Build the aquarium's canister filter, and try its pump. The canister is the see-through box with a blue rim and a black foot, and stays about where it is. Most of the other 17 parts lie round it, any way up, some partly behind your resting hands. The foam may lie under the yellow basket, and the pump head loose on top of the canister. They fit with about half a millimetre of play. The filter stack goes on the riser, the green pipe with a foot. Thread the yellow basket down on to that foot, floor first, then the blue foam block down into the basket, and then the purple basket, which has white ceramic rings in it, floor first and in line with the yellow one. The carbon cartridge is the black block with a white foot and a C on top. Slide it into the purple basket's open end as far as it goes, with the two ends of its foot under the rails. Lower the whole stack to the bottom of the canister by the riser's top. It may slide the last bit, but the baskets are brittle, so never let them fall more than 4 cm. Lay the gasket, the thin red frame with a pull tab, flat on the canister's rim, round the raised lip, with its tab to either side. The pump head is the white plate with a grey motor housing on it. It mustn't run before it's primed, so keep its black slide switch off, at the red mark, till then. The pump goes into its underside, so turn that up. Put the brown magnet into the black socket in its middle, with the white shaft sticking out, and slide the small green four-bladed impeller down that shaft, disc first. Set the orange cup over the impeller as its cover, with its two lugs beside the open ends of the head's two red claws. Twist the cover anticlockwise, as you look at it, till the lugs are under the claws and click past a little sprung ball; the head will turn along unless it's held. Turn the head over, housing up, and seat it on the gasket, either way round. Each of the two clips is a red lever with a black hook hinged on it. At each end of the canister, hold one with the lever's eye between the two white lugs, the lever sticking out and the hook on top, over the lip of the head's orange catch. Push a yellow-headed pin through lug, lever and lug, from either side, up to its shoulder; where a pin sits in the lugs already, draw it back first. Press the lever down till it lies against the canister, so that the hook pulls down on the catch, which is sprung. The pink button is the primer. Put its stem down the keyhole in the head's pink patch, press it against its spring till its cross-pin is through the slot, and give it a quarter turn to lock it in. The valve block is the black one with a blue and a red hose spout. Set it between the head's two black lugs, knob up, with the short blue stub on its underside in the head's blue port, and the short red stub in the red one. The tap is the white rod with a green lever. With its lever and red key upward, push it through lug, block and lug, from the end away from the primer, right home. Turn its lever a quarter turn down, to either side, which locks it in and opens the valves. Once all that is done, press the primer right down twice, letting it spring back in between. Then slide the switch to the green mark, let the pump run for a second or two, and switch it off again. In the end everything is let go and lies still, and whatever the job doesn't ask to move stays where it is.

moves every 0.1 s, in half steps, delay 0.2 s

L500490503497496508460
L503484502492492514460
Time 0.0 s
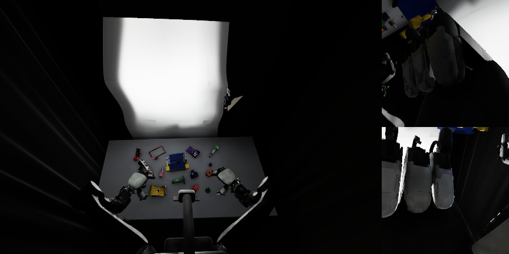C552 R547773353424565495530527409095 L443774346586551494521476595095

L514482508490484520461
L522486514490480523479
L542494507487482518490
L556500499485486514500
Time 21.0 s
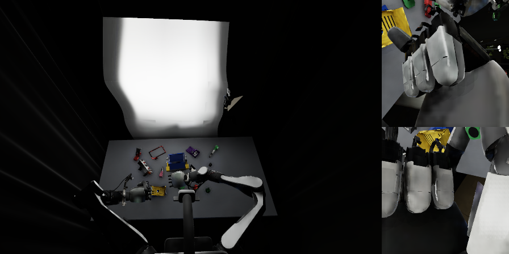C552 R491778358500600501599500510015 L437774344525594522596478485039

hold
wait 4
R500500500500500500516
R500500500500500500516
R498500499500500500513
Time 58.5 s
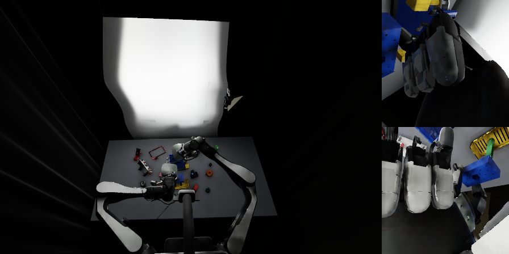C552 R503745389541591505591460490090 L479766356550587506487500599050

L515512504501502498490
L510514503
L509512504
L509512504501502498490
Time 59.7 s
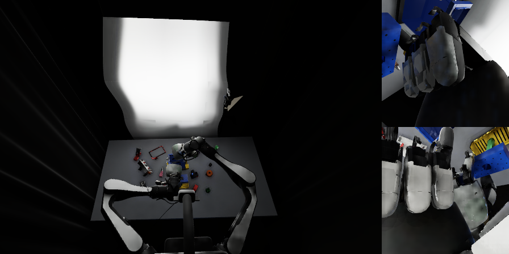C552 R503745389540591505591460490090 L484770357551586505490501599050

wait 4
L498498499
L498496496499502502490
L494500495
L494506495
L495506496
L498504496
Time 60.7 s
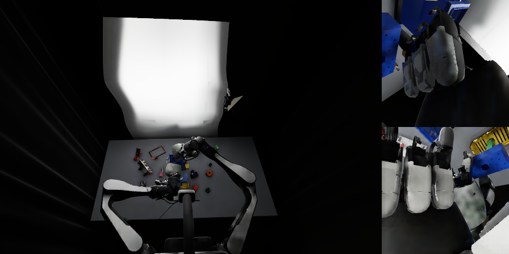C552 R503745389540591505591460490090 L483770357550587505490500600050

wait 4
L502498501
L504498505500498500490
L508502503
L514502501499500502490
L513502500
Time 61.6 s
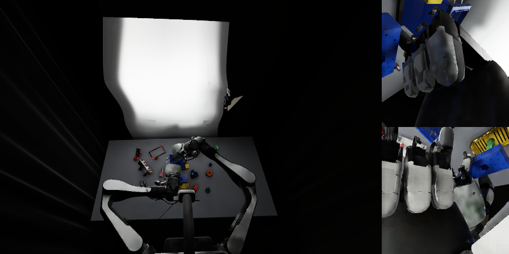C552 R503745389540591505591460490090 L483771357550587505490500600050

L508500499
hold
hold
hold
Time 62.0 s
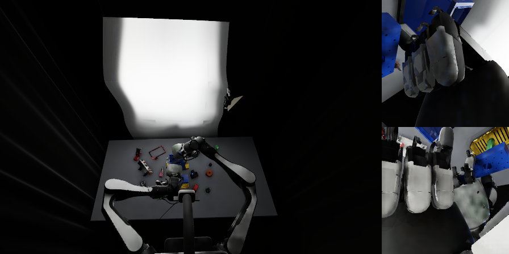C552 R503745389541591505591460490090 L484771357550587504490501600050

L503506500
L503512500
L503516500
L501518498
L502516501
L502512501
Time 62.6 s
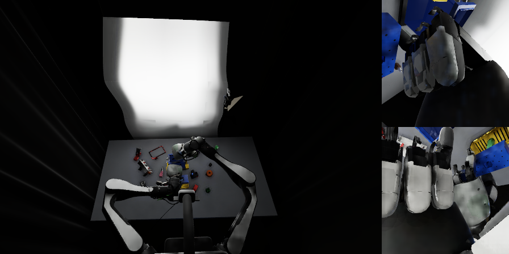C552 R503745389541591505591460490090 L484773357549587504490501599050

L503506500
hold
hold
hold
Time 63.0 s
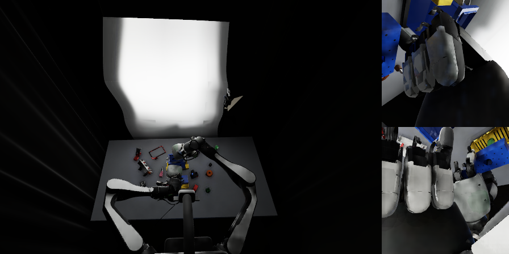C552 R503745389541591505591460490090 L484774357549587504490501599050

L503512500
L500522500
L500542500
L500550500
L501540498
L503530500
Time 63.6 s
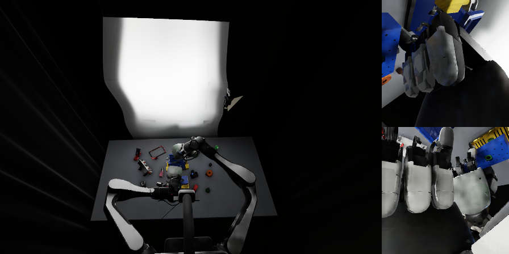C552 R503745389541591505591460490090 L484780357550587505490501599050

L503528500
L503528500
L501526498
L501520498
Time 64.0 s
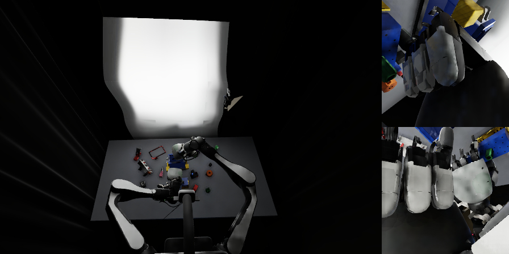C552 R503745389541591505591460490090 L484786357549587504490501599050

L501516498
L500516500
L500516500
L500516500
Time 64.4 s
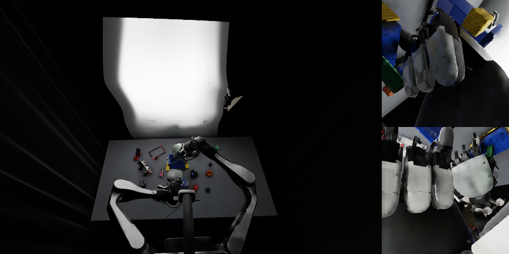C552 R503745389541591505591460490090 L484790357549587504490501599050

L501510498
L503504500
hold
hold
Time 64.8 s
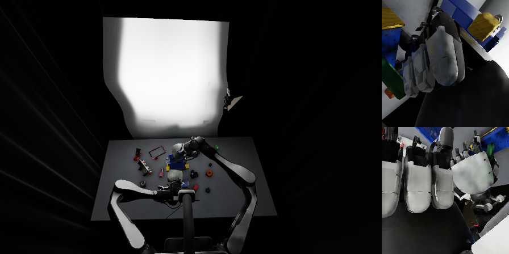C552 R503745389541591505591460490090 L484792357549587505490500600050

L498502499500502500518
L500502500500502500518
L500502497498500499515
L498500499500498500509
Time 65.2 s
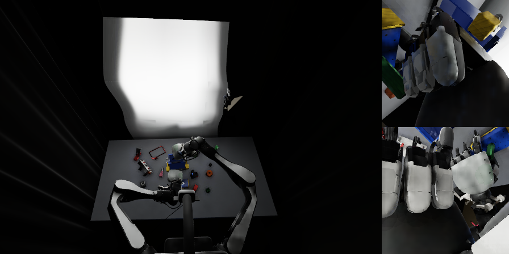C552 R503745389541591505591460490090 L485792357549587504491500600053

L497500500500500500506
L499500502500500500505
hold
hold
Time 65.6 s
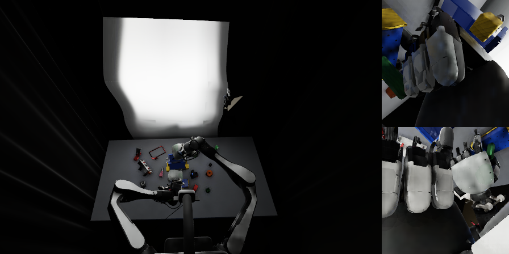C552 R503745389541591505591460490090 L485792356550587504491501600058

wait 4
R493484502504500508500 L498484499
R488470503506502515500 L498470499
R466468505505508526500 L492448501
R451476505505510534500 L488436499
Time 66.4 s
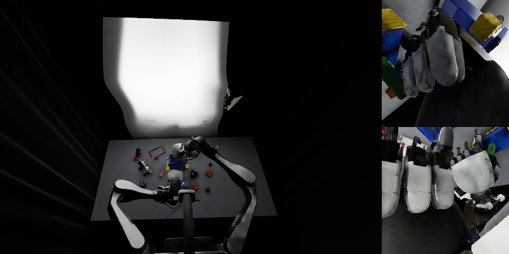C552 R502743389539592505592462489090 L484791356549587504491501600059

R444480508504512538500 L488456499
R444482508502514537500 L492484501
R452482511501518536500 L496500499
R455484513499518534500
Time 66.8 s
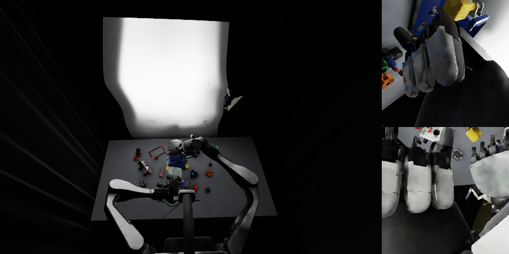C552 R493737390517598506597484482090 L483782357550587505490500600059

R462486514497520533500
R465486516499522532500
R471486518499522532500
R475486519497524530500
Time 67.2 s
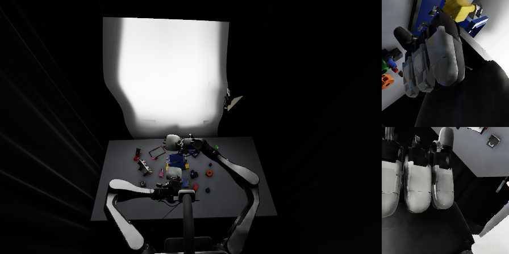C552 R484731393493600506595508470090 L483782357550587505490500600059

R484488521495526529500
R490488523495526529500
R495490524494528528500
R501492526493530525500
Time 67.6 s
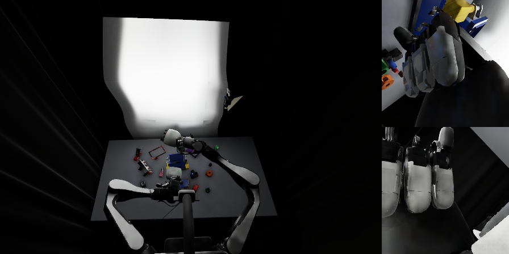C552 R478726397472596507585528456090 L483782357550587505490500599059

R507494528492530524500
R511498526490530523500
R518502526490532523500
R522506527490534520500
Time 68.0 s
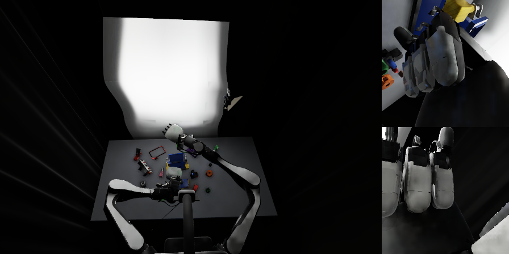C552 R478722402457590510569540439090 L483782357550587505490500600059

R528510526491534518500
R529514525488534519500
R536518522488534516500
R539522522486534515500
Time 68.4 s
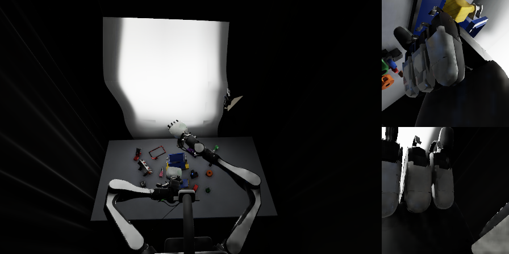C552 R482721408446583515547545424090 L483782357550587505490500599059

R544526518486536512500
R548530516486536512500
R549536512484536511500
R553540510483536510500
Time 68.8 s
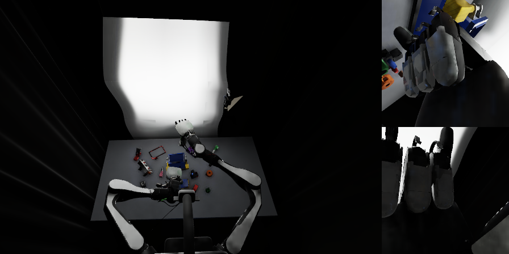C552 R490723412441577523520541411090 L483782357550587505490500600059

R555542504482536507500
R557544501481536505500
R559548495482536504500
R559550492480536503500
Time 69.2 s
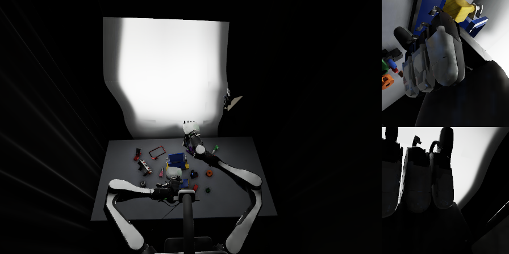C552 R498728414441576527498533406090 L483782357550587505490500600059

R560552483479536501500
R560552480479536501500
R562554474478536499500
R563556470477536497500
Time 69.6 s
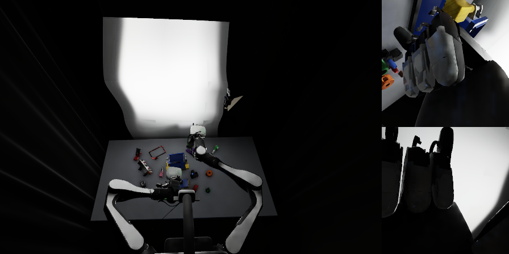C552 R508735412445577531475520405091 L483782357550587505490500600059

R559556465478534496500
R557556461476532495500
R538540473484520495500
R530546477486518492500
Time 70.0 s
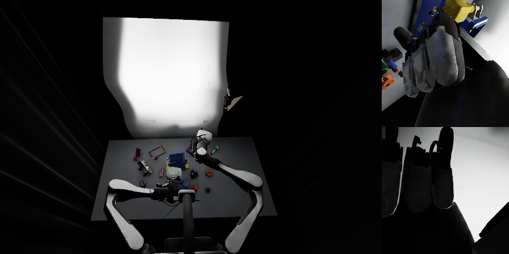C552 R519743407452582532453508412091 L483782357550587505490500600059

R528560476483520490500
R526582479478520486500
R514588488479516484500
R505574494485510486500
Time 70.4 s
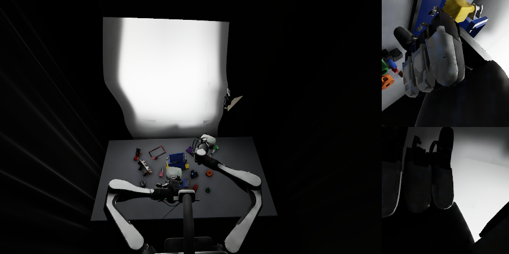C552 R526753403462588529440500420091 L483782357550587505490500600059

R500576493488508486500
R500582493489506484500
R502586491488506483500
R500564490491504488500
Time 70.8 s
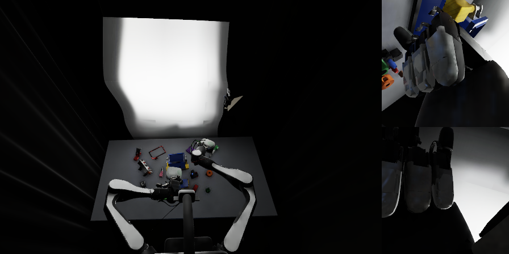C552 R527764403469592524436499423091 L483782357550587505490500600059

R498552489492504491500
R502548487492502491500
R507548488493504490500
R505544486493502492500
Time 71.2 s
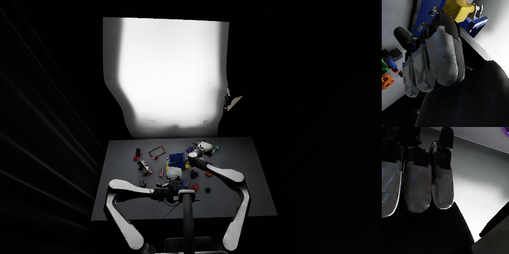C552 R526774402476595521434500425091 L483782357550587505490500600059

R504536488495502494500
R503530490496502495500
R504528491496502495500
R504528491496500495500
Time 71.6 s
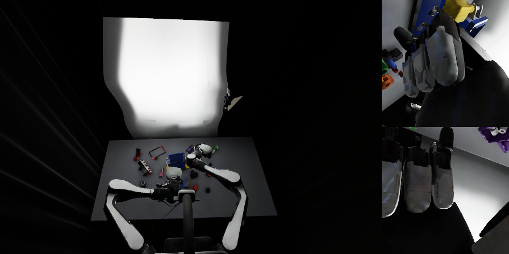C552 R527780401480596519433500426091 L483782357550587505490500600059

R506528489496500495500
R506526489495502496500
R506520492495502496500
R505514494
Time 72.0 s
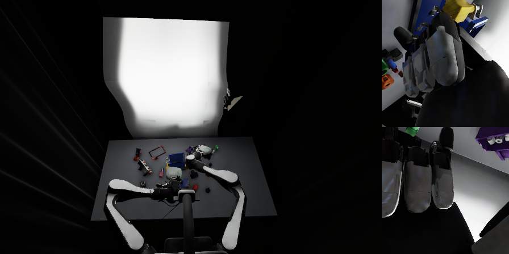C552 R527783400482597518432501427091 L483782357550587505490500600059

R505512494
R505512494
R505512494
R506510492
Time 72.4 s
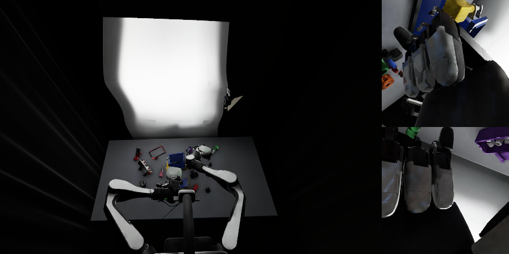C552 R527784401482597517432501427091 L483782357550587505490500600059

R503508492
R502504497
hold
hold
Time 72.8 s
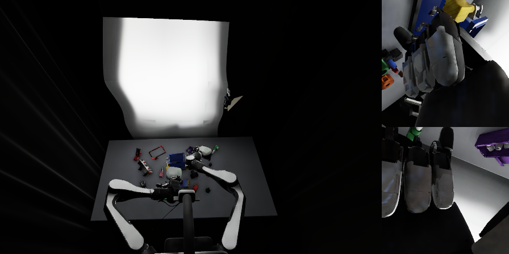C552 R528785400483597517432501427091 L483782357550587505490500600059

hold
R498502513506500505485
R495502526513500512485
R488506539520498520490
R486510545522496524500
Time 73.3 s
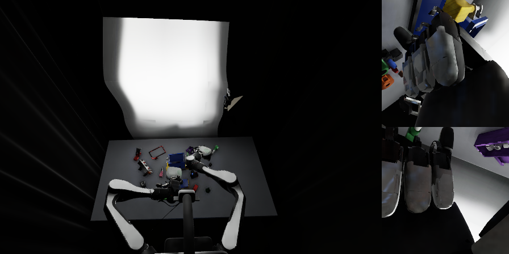C552 R526786402479596520432500427083 L483782357550587505490500600059

R483512545522496524500
R479514544522494524500
R477514543522494524500
R481514541520496523500
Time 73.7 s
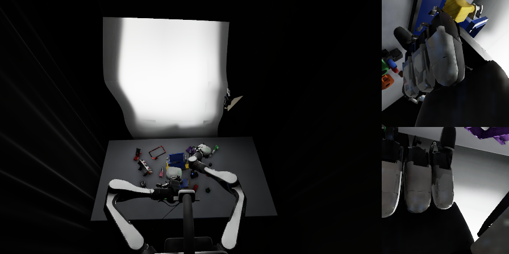C552 R522787409464587533433500426080 L483782357550587505490500600059

R492512524512498514500
R490514520508496509500
R487516520510496510500
R486516522509498512500
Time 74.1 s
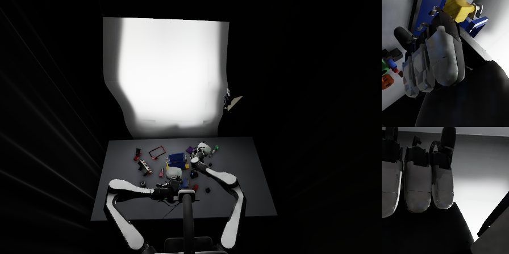C552 R519789417451576543434500425080 L483782357550587505490500600059

R490514513505498506500
R494514508
R494514505
R492516504
